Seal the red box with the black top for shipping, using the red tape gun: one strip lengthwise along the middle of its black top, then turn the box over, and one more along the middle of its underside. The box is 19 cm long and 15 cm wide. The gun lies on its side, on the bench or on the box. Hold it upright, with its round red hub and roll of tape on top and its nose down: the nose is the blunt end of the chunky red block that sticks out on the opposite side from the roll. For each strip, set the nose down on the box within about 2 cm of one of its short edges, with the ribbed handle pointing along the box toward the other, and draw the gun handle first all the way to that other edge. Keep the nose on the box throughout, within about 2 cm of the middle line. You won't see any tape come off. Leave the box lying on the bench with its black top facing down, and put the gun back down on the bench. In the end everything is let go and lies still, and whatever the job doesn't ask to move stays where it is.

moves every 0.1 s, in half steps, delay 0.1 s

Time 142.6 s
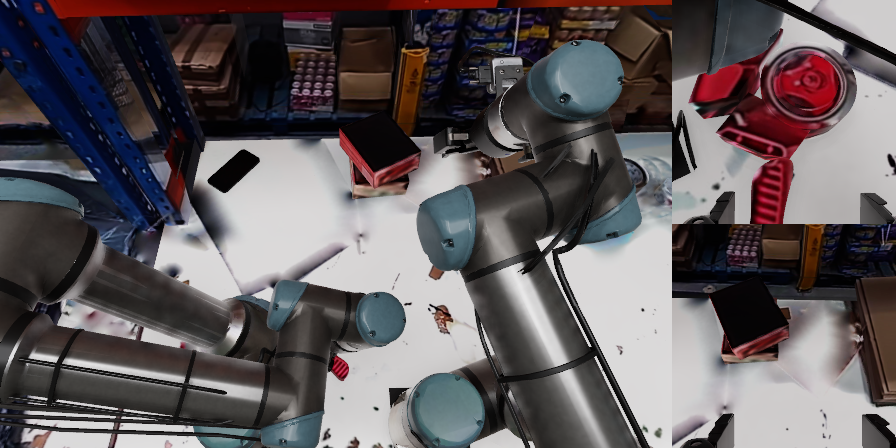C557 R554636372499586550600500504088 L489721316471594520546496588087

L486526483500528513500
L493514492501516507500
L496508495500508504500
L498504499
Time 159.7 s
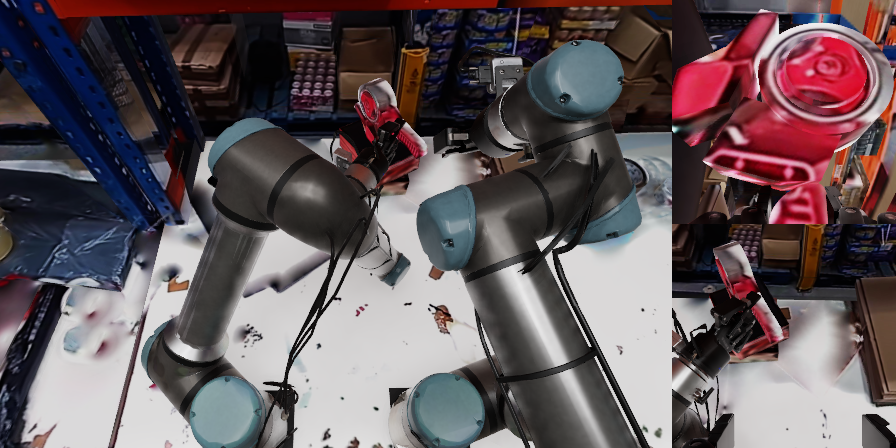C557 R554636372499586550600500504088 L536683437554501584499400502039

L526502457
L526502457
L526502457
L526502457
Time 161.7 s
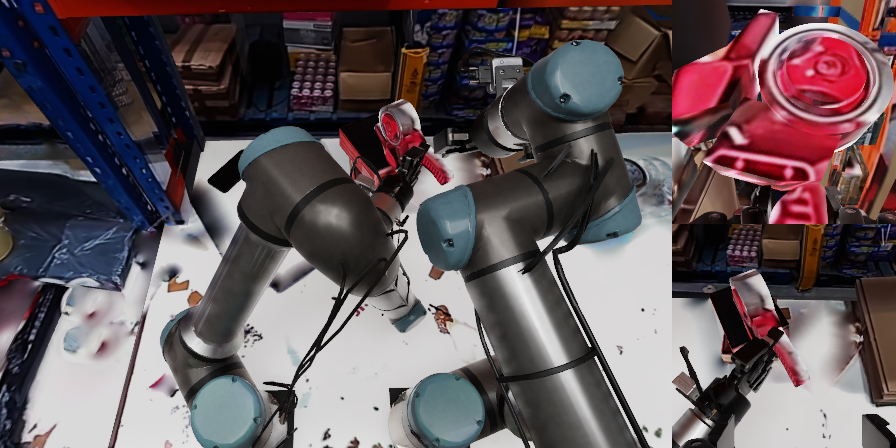C557 R554636372499586550600500504088 L548682416554501584499400502039

L496456511523514521490
L493456517531518531490
L491456520535522535490
L493466517529518530490
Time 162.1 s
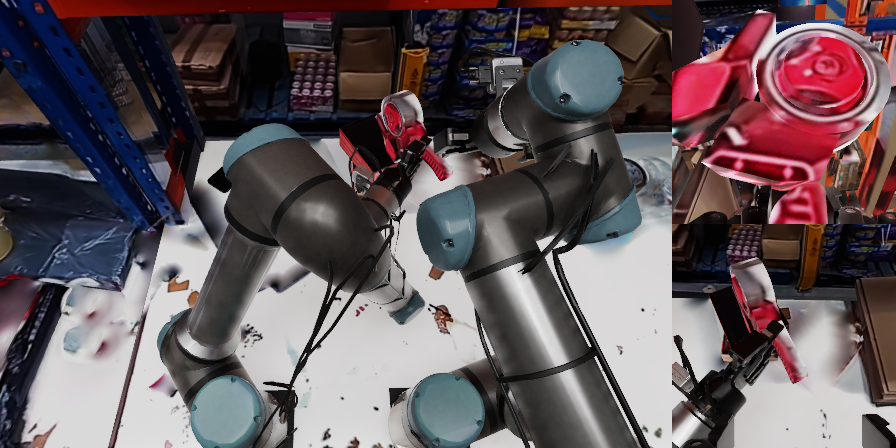C557 R554636372499586550600500504088 L548677417558499581506400494039

L496476511521512520490
L497484505512506511490
L499490502506502506490
L499492502
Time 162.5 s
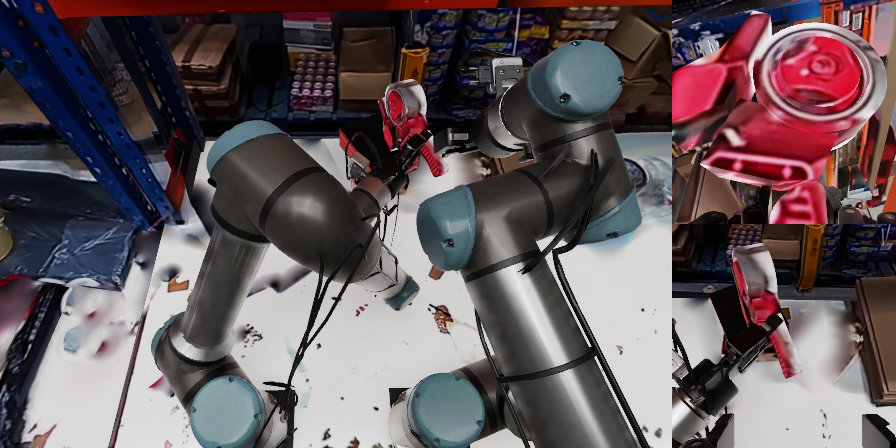C557 R554636372499586550600500504087 L547674419563497577516403484039

L500494500
L502496501
hold
hold
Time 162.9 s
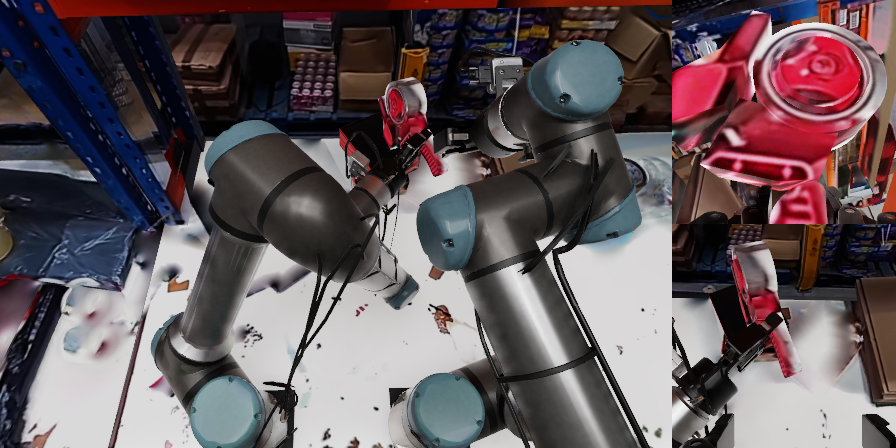C557 R554636372499586550600500504087 L547673419563497577516403483039

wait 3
L495502502499500502490
L480506507500498512490
L456514517501496523490
L425524525502492538490
L392536532503490554490
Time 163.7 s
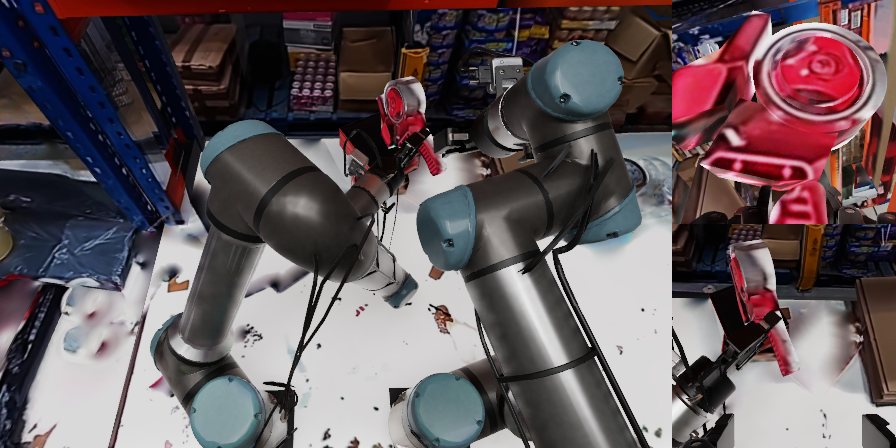C557 R554636372499586550600500504087 L545674420563499578520404483039

L358550535502488567490
L326562531499488581490
L295576521496490591490
L270590505492494598490
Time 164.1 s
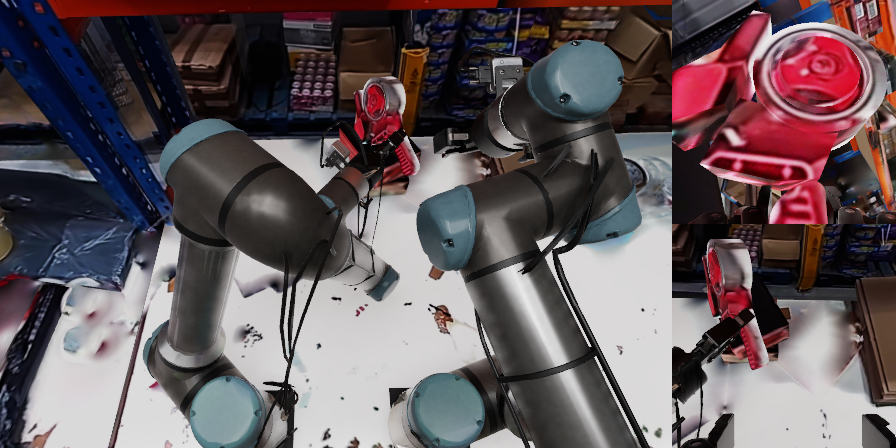C557 R554636372499586550600500504087 L530679424557514581545412484039

L248602481488498602490
L302584479488500580490
L294592456484504580490
L286600434478510579490
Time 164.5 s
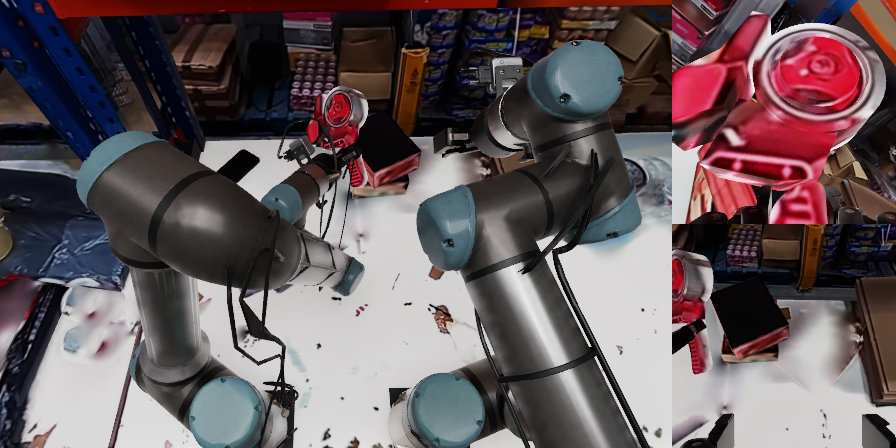C557 R554636372499586550600500504087 L503689424545538581576436488039

L265614404471514582490
L311592416475512566490
L309598394472516564490
L312602373468520560490
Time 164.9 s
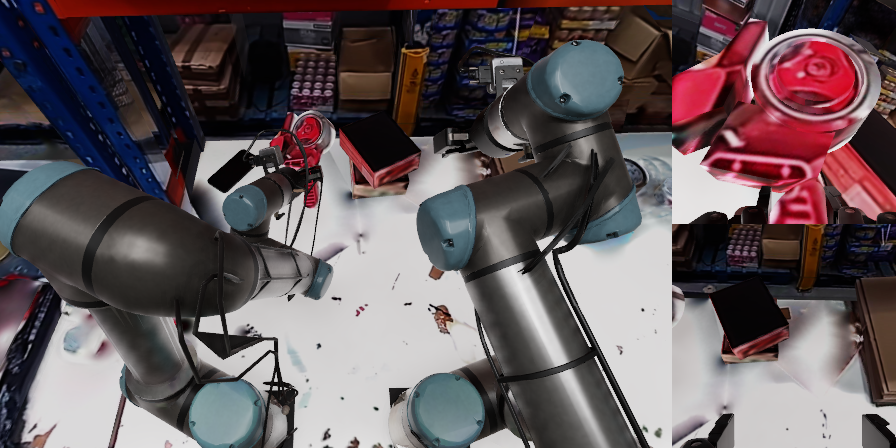C557 R554636372499586550600500504087 L478701416532558575592463489039

L309610348463524560490
L350588373469520545490
L361586363468520542490
L374582359468522537490
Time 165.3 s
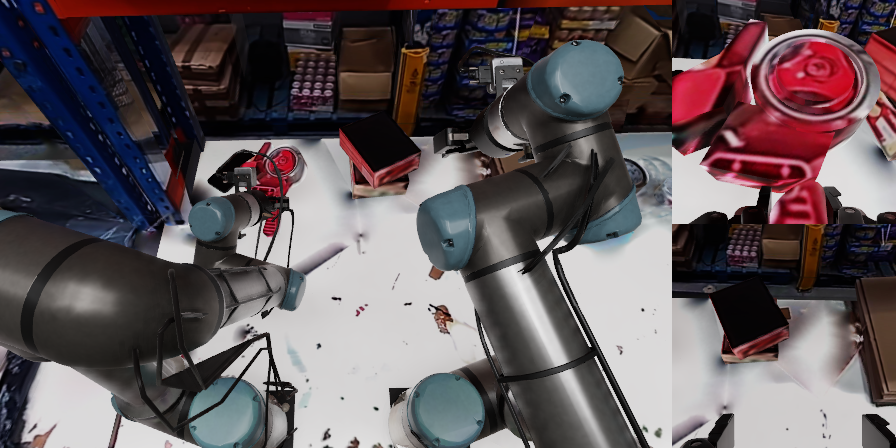C557 R554636372499586550600500504087 L456713400522574564598484485039

L382582352467522535490
L395578354469522528490
L415566372472518521490
L438550400478514515490
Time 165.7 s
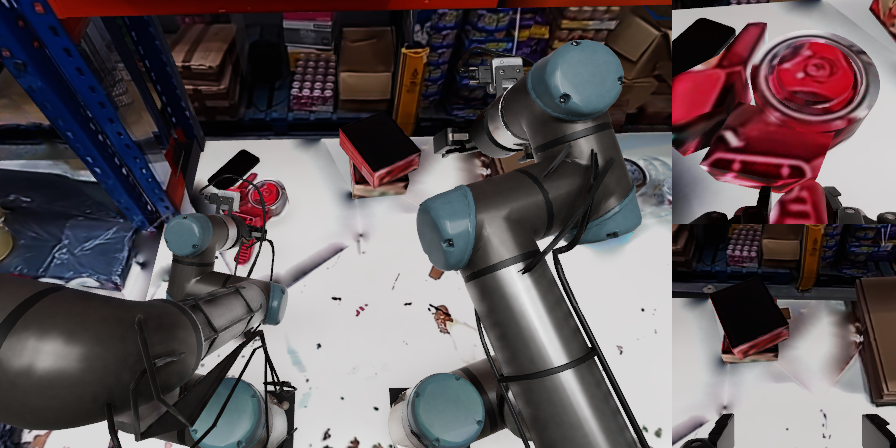C557 R554636372499586550600500504087 L442722384516584552597496478039

L461532433486510508490
L478520461491506504490
L489512478496504503490
L495506488
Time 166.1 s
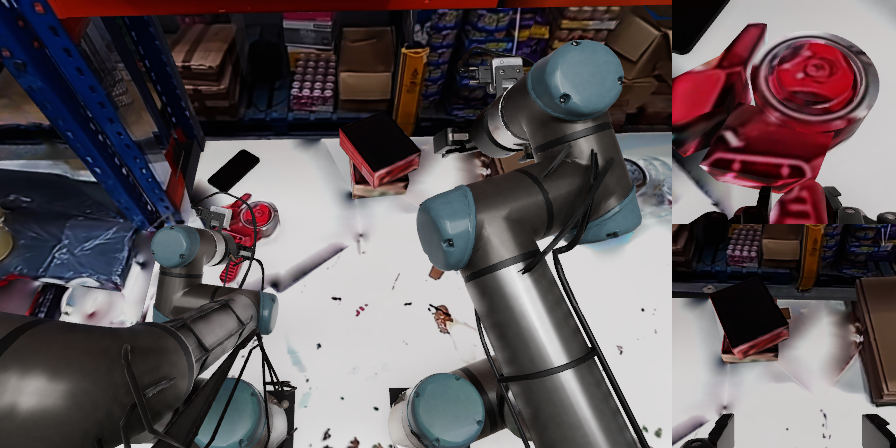C557 R554636372499586550600500504087 L436726375514588545596499473039

L497504494
L497502496
hold
hold
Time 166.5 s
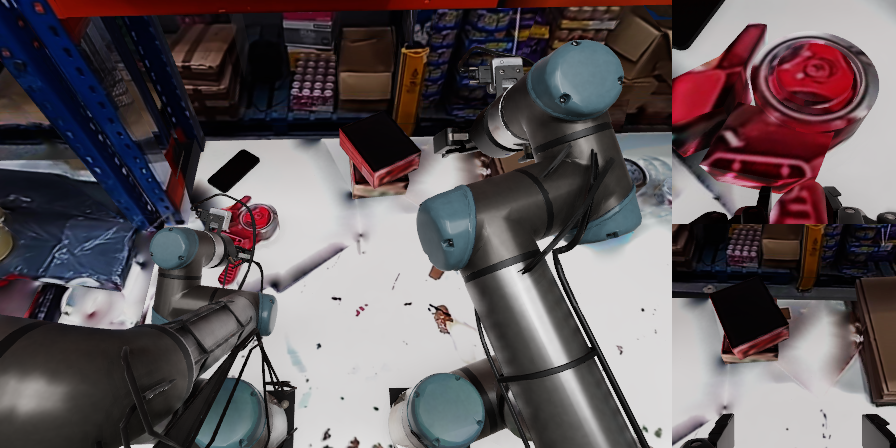C557 R554636372499586550600500504087 L436727374514588545596499473039

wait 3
L502510501
L502522501503500499490
L502530501505500498490
L502536501505502498490
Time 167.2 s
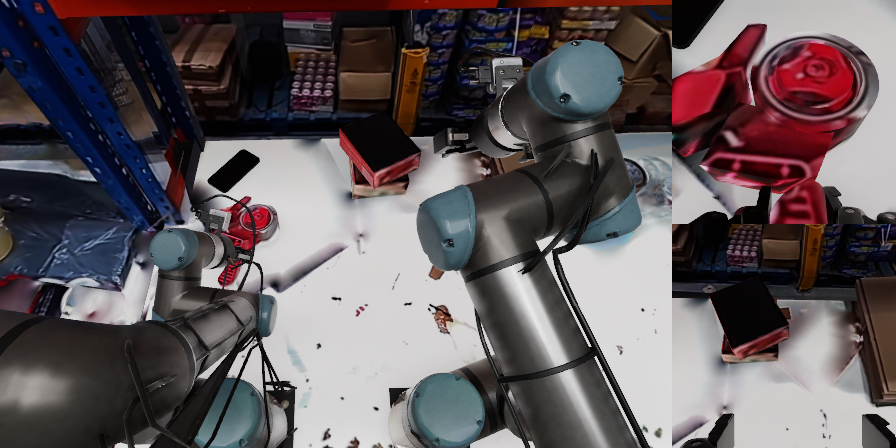C557 R554636372499586550600500504087 L436728374514588545596499472039

L500536500507502499490
L500536500507502499490
L500532500507502499490
L500530500505502498490
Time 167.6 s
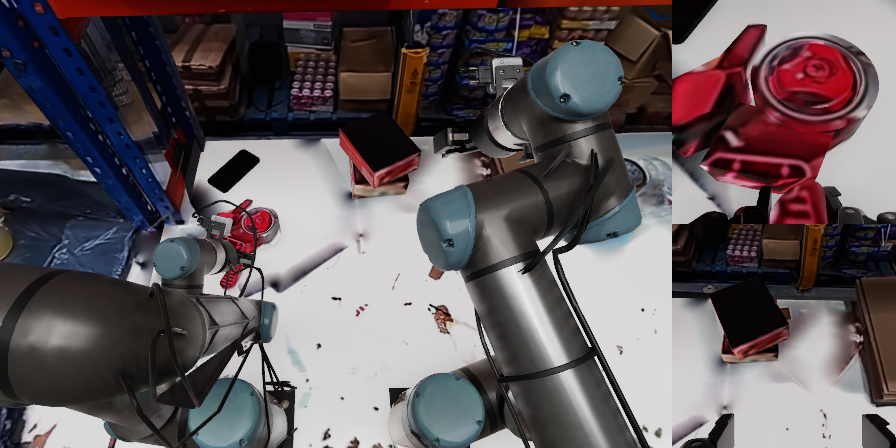C557 R554636372499586550600500504087 L436732374515587548596499472039

L500524500
L500522500
L500518500503500499490
L500516500
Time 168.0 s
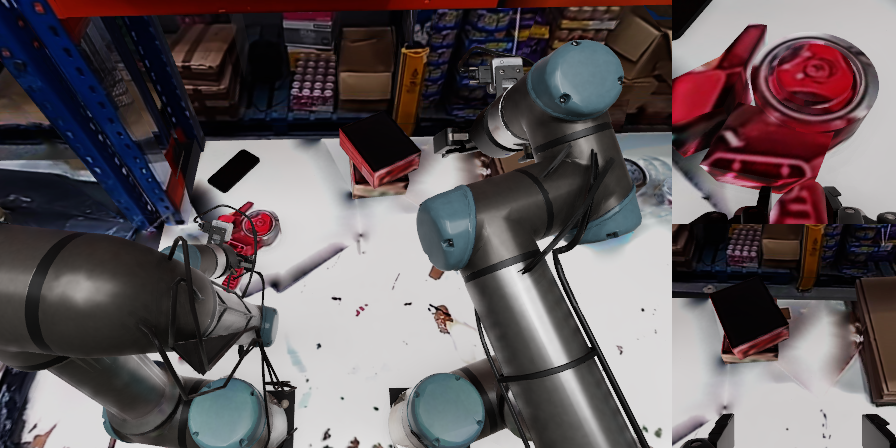C557 R554636372499586550600500504087 L436735374515586549596499471039

L500510500503500499540
L500508500503500499540
L500504500500500500540
L500502500500500500540
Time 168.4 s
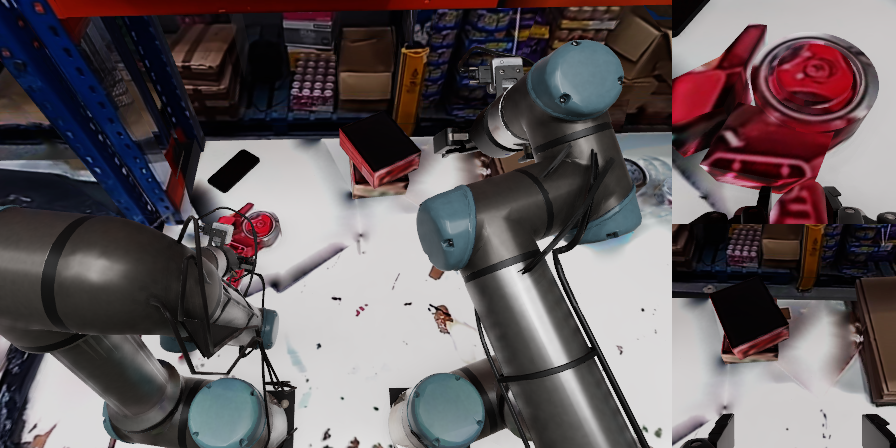C557 R554636372499586550600500504087 L436737374516585550596499471042

L499502497500500500540
L499502497500500500527
L499502497500500500513
L501502498500500500509
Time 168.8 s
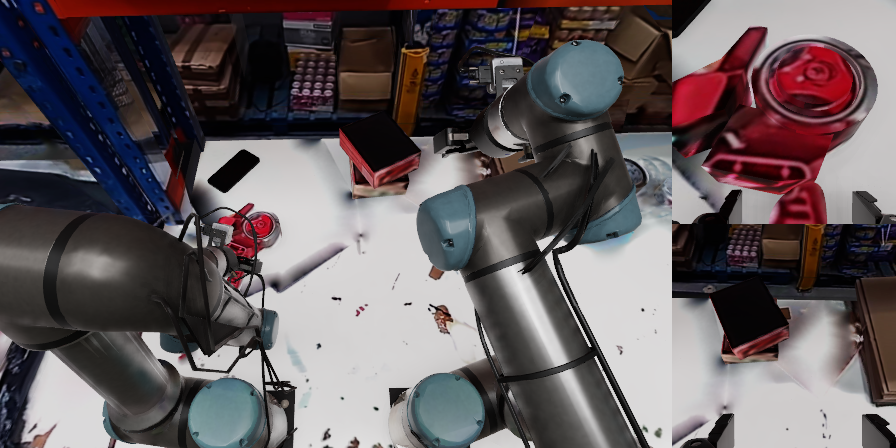C557 R554636372499586550600500504087 L436737374516585550596499471081

hold
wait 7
L497490496
L496482491
L494474485
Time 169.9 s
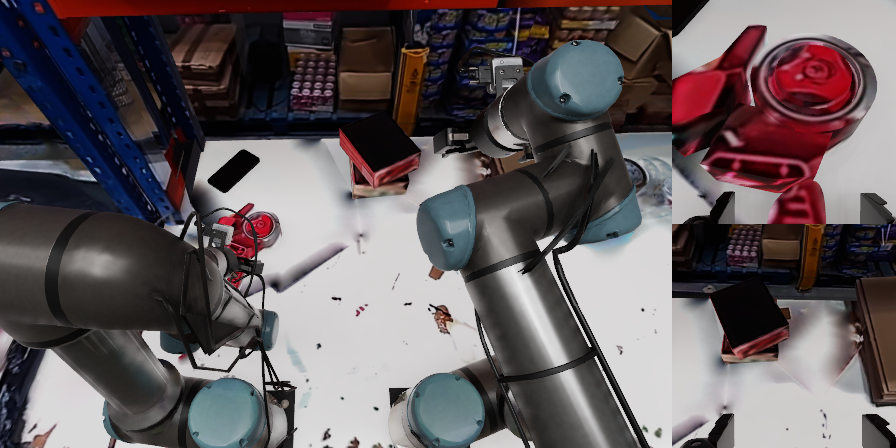C557 R554636372499586550600500504087 L436737374516585550596499471087

L493468480
L492466477
L492464477
L494462478495502502500
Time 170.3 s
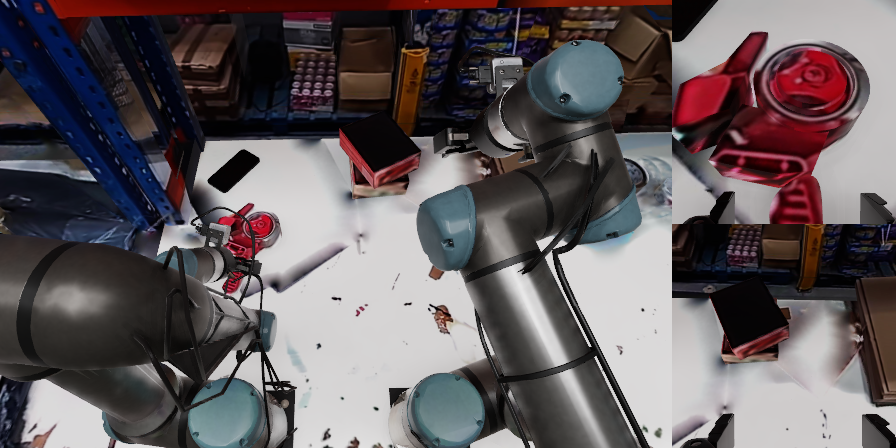C557 R554636372499586550600500504087 L435733372516585550596500471087

L493462480490504501500
L494460481483506502500
L494458485477508501500
L497468489481506501500
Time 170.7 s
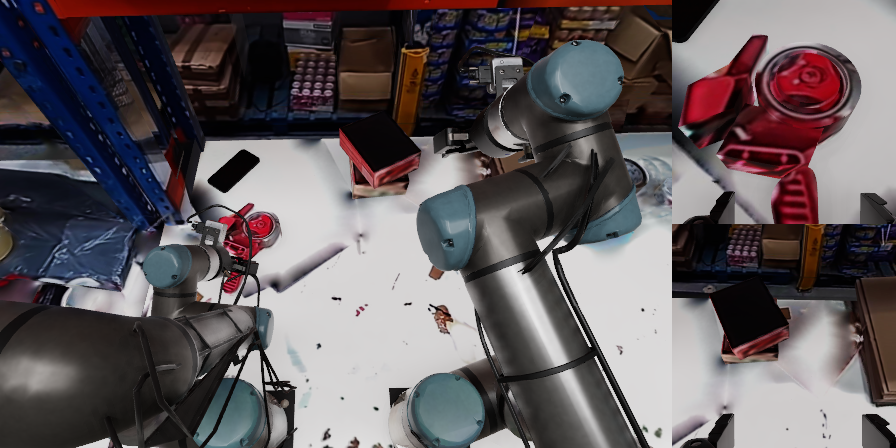C557 R554636372499586550600500504087 L434729369516587547595499470087

L498476492486504501500
L498486495491502500500
L499492497
L498496499
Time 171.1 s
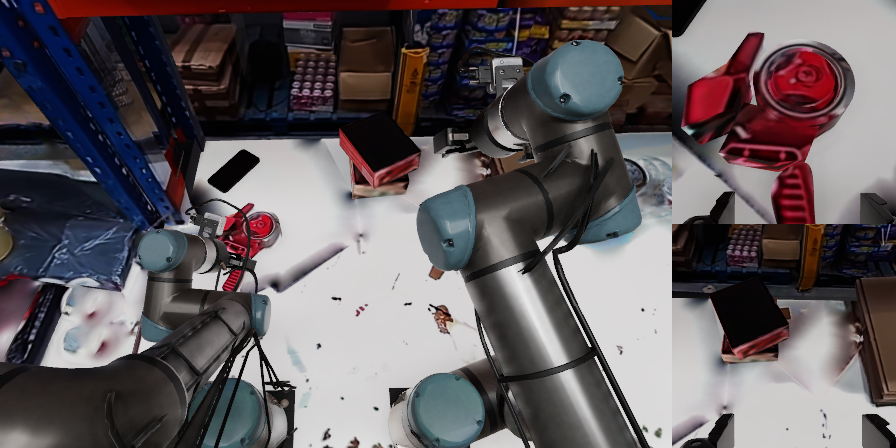C557 R554636372499586550600500504087 L434726368516590541595497468087

hold
hold
hold
hold
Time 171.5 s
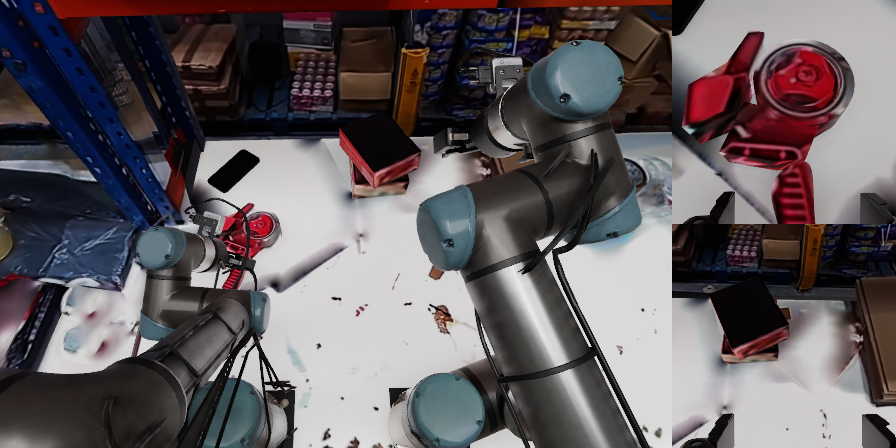C557 R554636372499586550600500504087 L434725368516590540595497468087

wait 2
L513492523504506502500
L545474581513524505500
L599450665525548509500
L666430747540572515500
L649440715534564512500
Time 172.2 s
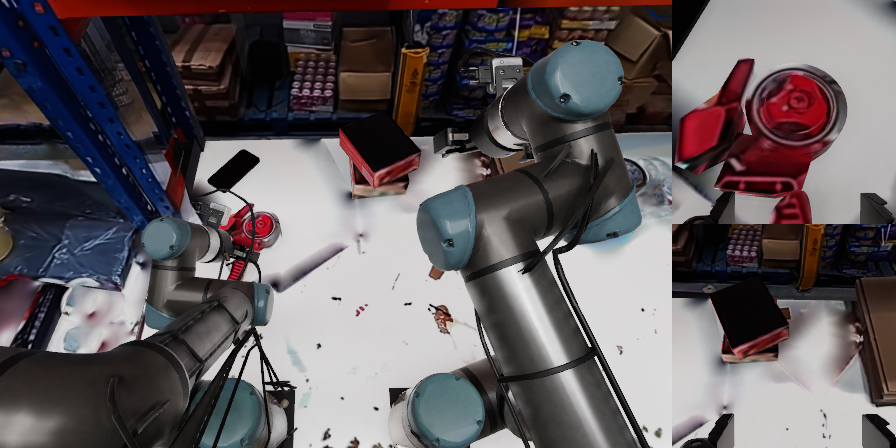C557 R554636372499586550600500504087 L439722377519589542592500460087

L618458660527548510500
L662458684533558511500
L719460712542572514500
L694468683537562511500
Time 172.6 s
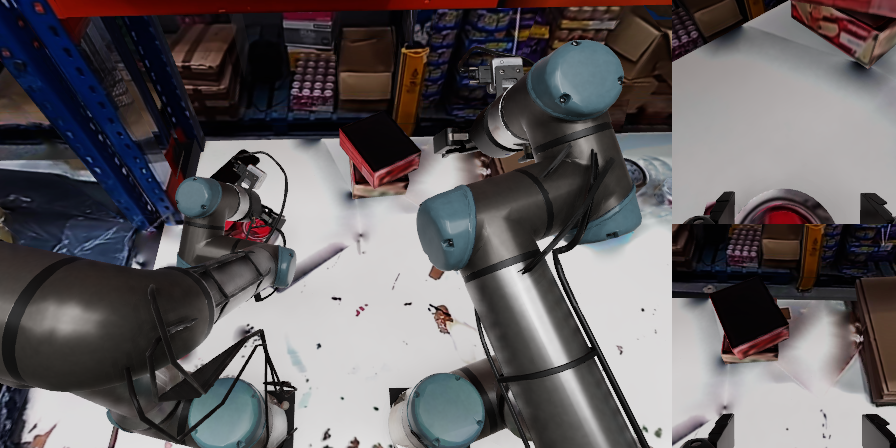C557 R554636372499586550600500504087 L456716402526583549578512439087

L652478635527546508500
L678486633532550508500
L693490630534552509500
L687494617532548508500
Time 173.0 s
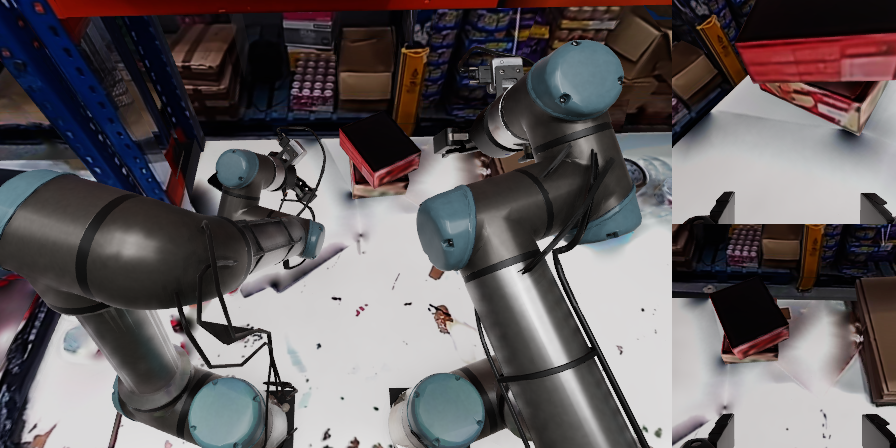C557 R554636372499586550600500504087 L478712422535577553561525425087

L643498585524536506500
L593500551516524504500
L552502526508512502500
L526502512504506500500
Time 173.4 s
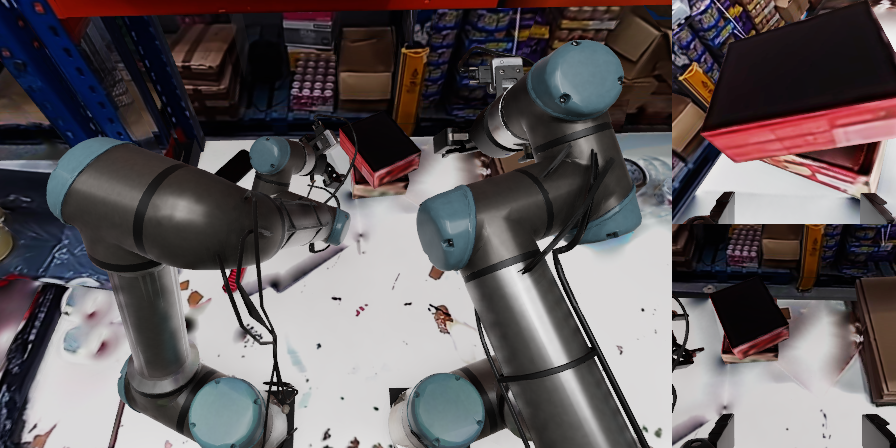C557 R554636372499586550600500504087 L496711433542572555547535419087

L513502505
L508502502
L504500500
hold
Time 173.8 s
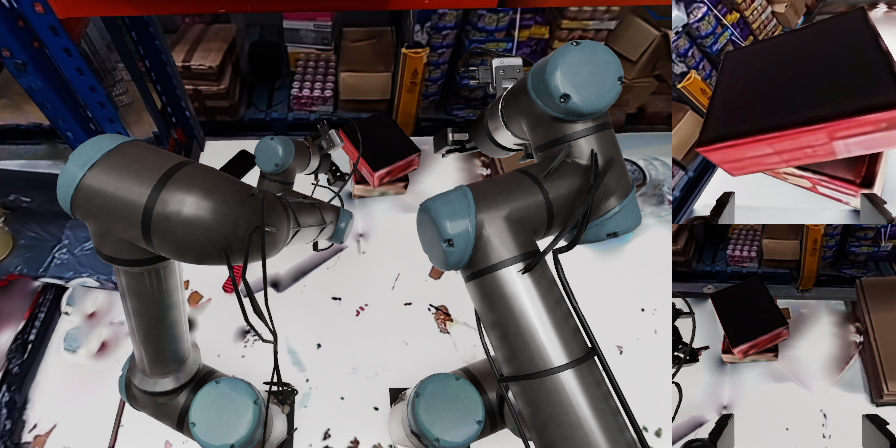C557 R554636372499586550600500504087 L498712435543571556546536419087

hold
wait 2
R500496500510496510500
R503494499520492522500
R503490499530488532500
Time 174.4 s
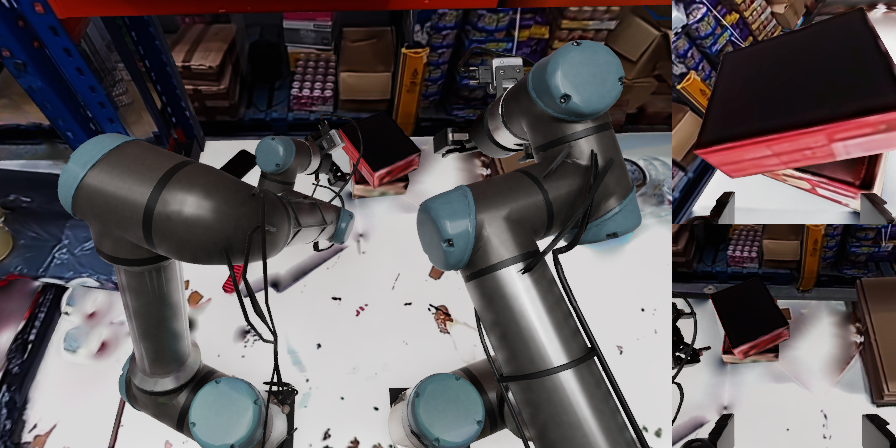C557 R554636372497586551600501504087 L499712434543571556546536419087

R504486497536486538500
R505484496539484542500
R505482496541484543500
R507482495542484544500
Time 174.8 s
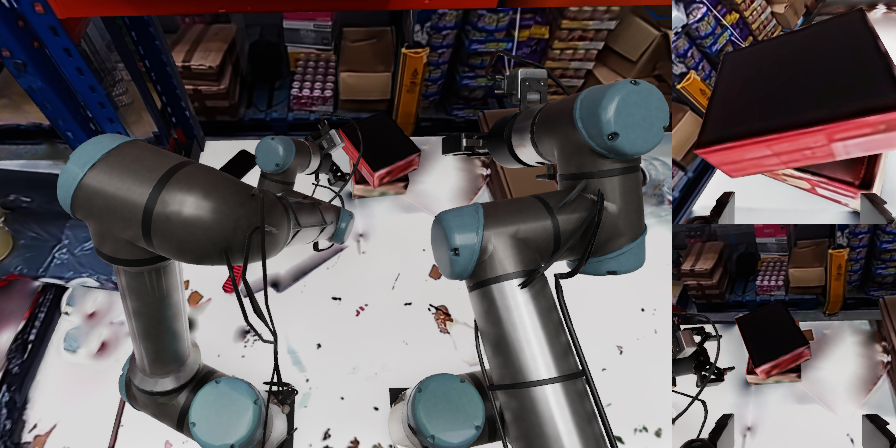C557 R554635372482577561598515510087 L499711434543571556546536419087

R507480495542484544500
R507482495544484544500
R506484497542484544500
R507484495542484544500
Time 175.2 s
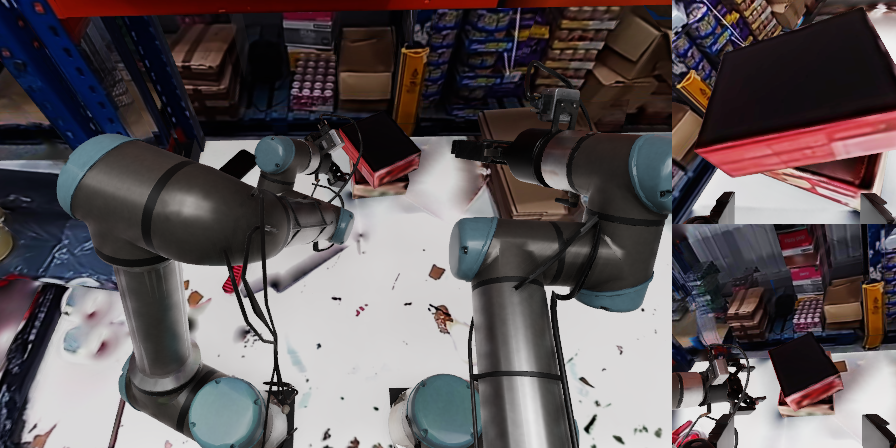C557 R554632372465560572593530521087 L499712434543571556546536419087

R507484495542484544500
R508486493542482544500
R507486492541482545500
R507490492532486533500
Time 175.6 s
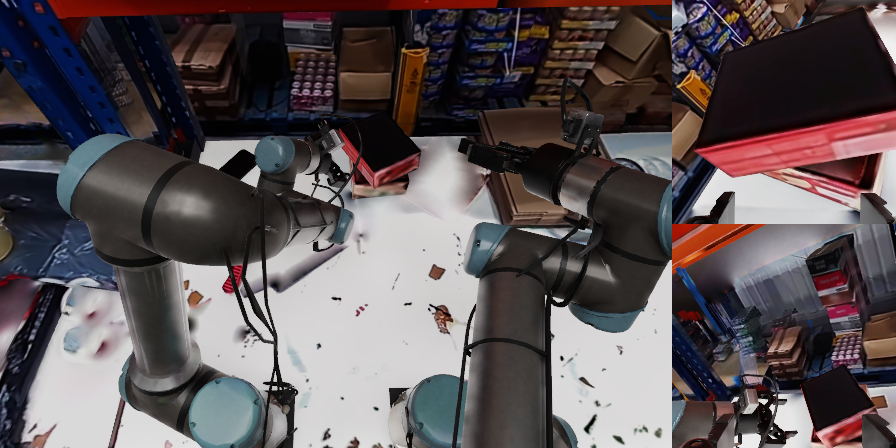C557 R555630372450538578584542533087 L499712434543571556546536419087

R504496493520490522500
R502500492511494513500
R502502496503498506500
hold
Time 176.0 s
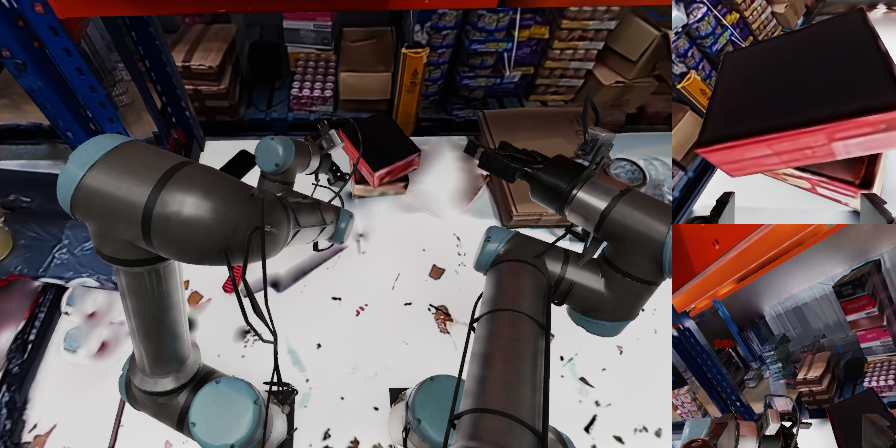C557 R556629371443524579578547542087 L499711434543571556546536419087

hold
hold
R502502508
R509504530490500506500
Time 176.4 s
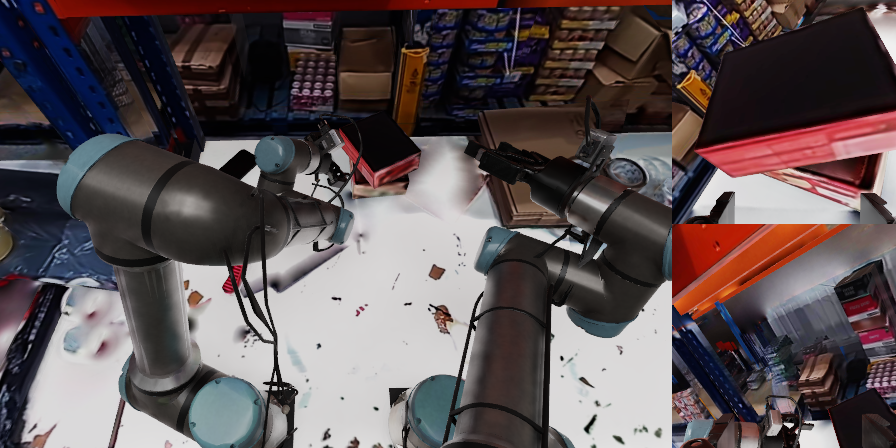C557 R556629371443523579577548542087 L499711434543571556546536419087

R517508564480500512500
R526516607464500519500
R534530651449498527500
R537548691435500535500
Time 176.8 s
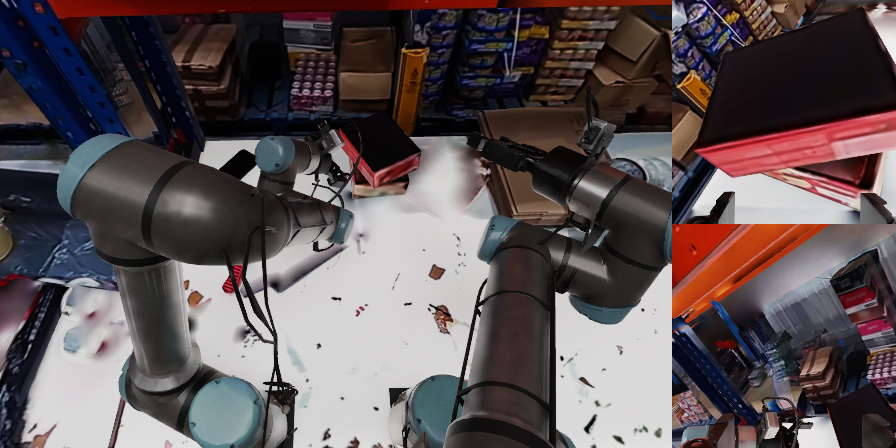C557 R558630378442526577575555538087 L499712434543571556546536419087

R537574725422500539500
R531604749411500543500
R520590698428500532500
R512616704422500530500
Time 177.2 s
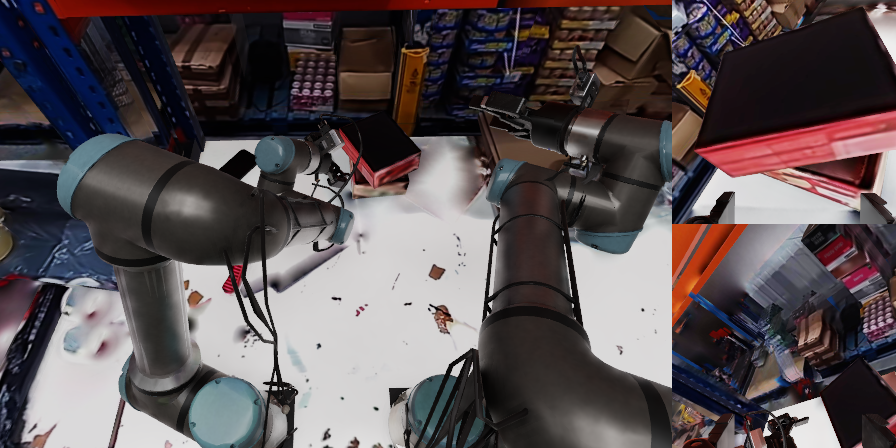C557 R563638403436538567564575518087 L499712434543571556546536419087

R500646709416502529500
R497622665433502523500
R486652677423502524500
R476680678416502525500
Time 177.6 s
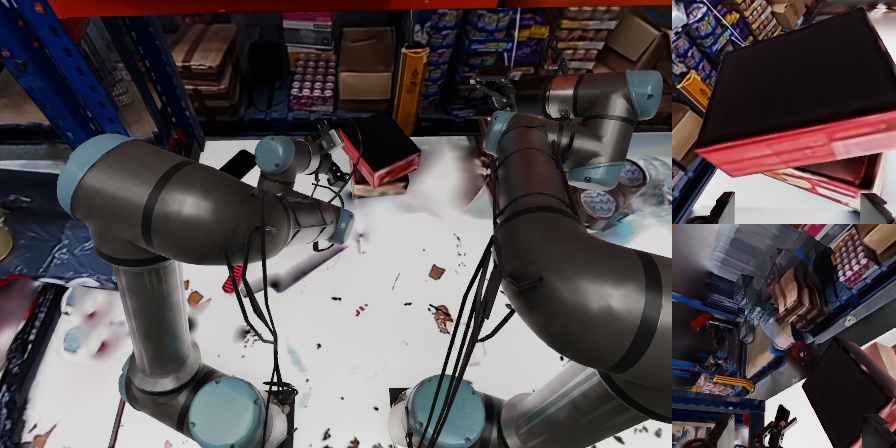C557 R564653427431549553554584492087 L499712434543571556546536419087

R476648640433502518500
R467676641426502519500
R458692632422502517500
R450712625417502514500
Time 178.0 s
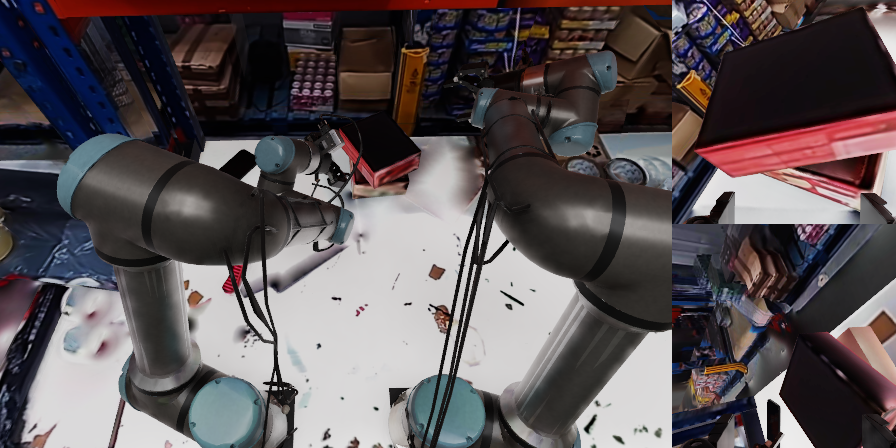C557 R562672446426556537546582466087 L499712434543571556546536419087

R443718613418502512500
R443706592425502509500
R449676568437500507500
R459632546452500504500
